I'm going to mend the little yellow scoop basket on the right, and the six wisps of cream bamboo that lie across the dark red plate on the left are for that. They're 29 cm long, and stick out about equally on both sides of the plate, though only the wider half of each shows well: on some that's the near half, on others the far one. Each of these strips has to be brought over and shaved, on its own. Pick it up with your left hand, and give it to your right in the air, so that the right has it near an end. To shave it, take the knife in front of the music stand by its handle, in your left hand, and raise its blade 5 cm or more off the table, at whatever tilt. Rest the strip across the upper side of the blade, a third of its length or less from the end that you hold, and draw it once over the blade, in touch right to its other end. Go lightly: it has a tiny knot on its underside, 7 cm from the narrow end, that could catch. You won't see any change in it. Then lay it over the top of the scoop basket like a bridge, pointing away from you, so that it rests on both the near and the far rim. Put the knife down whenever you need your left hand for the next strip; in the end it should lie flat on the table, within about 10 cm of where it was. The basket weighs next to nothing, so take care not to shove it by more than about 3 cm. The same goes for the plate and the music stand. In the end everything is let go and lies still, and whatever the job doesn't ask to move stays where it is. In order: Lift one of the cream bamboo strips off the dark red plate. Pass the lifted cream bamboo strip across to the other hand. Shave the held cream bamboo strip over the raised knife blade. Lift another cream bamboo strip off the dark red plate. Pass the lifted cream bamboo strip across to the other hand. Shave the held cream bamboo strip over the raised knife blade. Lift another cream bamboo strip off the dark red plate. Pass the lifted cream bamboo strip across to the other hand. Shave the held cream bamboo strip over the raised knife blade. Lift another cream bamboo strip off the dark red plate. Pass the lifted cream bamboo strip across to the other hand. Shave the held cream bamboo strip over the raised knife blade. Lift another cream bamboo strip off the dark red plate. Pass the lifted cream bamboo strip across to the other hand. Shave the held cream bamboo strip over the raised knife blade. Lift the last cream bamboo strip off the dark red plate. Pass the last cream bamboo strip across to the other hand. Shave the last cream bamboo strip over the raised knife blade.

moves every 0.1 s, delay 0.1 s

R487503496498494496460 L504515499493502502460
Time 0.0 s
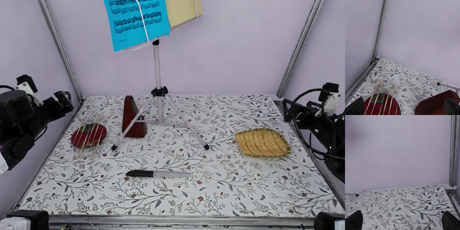C541 R594598378489498599597520511091 L395594382492516598593465513091

R473506491496487492460 L507529497486504504460
R462508487494481488460 L510542496479506505460
R454508484494477485483 L513549495476508507463
R453508484494476484489 L515550494475509508470
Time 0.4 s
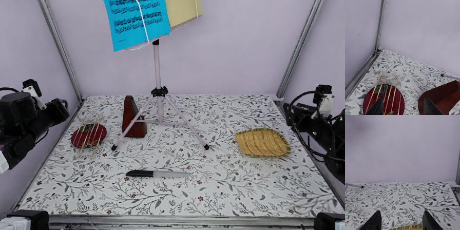C541 R588601376480503598597515520042 L396602381493528596594469516038

R452505485494476484500 L516547493475510508486
R452500485495475484500 L515544493476510508500
R453497484496475484500 L515541494477510508500
R454498484496475484500 L514537494478510508500
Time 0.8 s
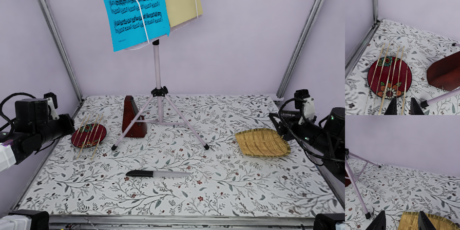C541 R575606372459516590591505541036 L400620379499553585597478515016

R455502484496476484500 L515536495478510508500
R455504484495476484500 L514536495478510508500
R456504483495476484500 L514537495478510507500
R459502484495477485500 L513534495480510507500
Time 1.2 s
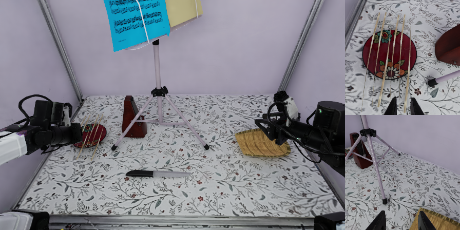C541 R561608367442528577579496561036 L404634376501572569599488511016

R464500486496480487500 L511528495483509506500
R470500488497483489500 L510521497486508505500
R481498491499488493500 L508510500492506504500
R484496492500490494500 L507506501493505503500
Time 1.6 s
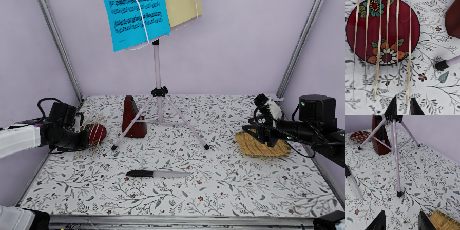C541 R550611363434541563566491575036 L406646374501585553600495506016

R486493494500491496500 L506505501494505503500
R483491495500490496500 L506505502494505503500
R485490496501491497500 L506505501495505503500
R486490496501492497500 L506504501495504502500
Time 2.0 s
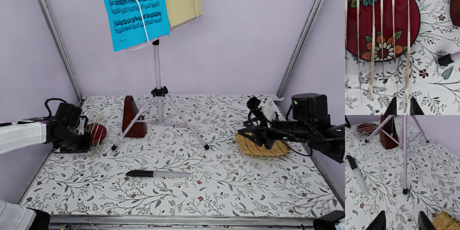C541 R547613362432546557560490580036 L407649373501588547600497504016

R487490495501492498500 L505503502496504502500
R487489496501492498500 L505503503496504502500
R488489497501493499500 L505503502496504502500
R490489497501494499500 L505500502497504502500
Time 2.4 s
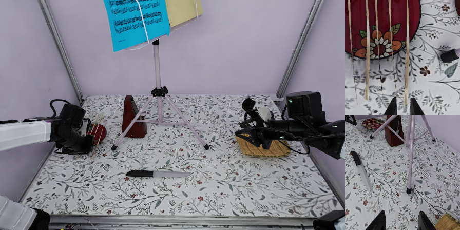C541 R544614361431549553555489583036 L408652373501591542600498502016

R492489498502495500500 L505497503499503501500
R493488498502496501500 L504494503500503501500
R494487499502497502500 L503494503
R494487499502497502500 L503494503
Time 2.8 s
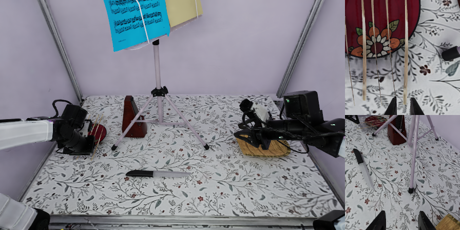C541 R543614360430551551553489584036 L408654373500592540600499501016

R495487500502497502500 L503494503
R495488500502497502500 L503495503
R496492500 L502497502
R498498499
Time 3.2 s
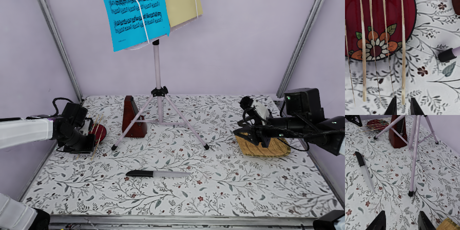C541 R542611360429549551552488585036 L409652374501591541600499499016

hold
hold
hold
hold
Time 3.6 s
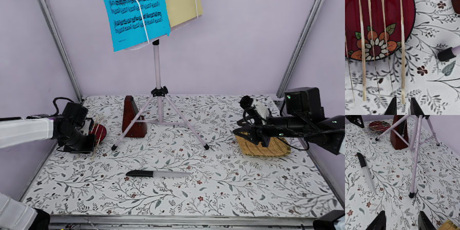C541 R542611360428548550551488585036 L409652373501591540600500499016

hold
L500508505
L500514510
L500519513502500500500
L500516514504500499500
L500511513505500499500
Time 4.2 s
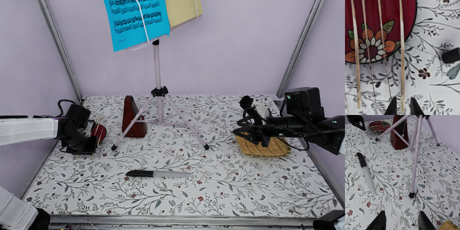C541 R542611360428548550551488585036 L410657376501592539600500498016

L499511510504500499500
L498514506
L497515503
L497514502
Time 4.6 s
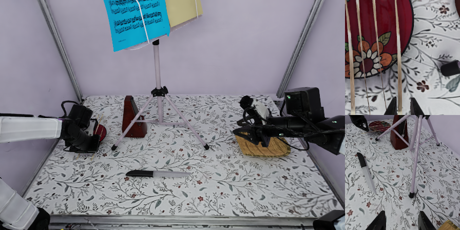C541 R542611360428548550551488585036 L411658379501591542600500497016

L497512500
L497512500
L497512500
L497511498
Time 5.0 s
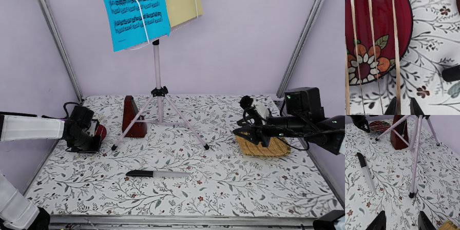C541 R542611360428548550551488585036 L411660380502591542600500497016

L496509497
L496507496
L496507496
L496507496
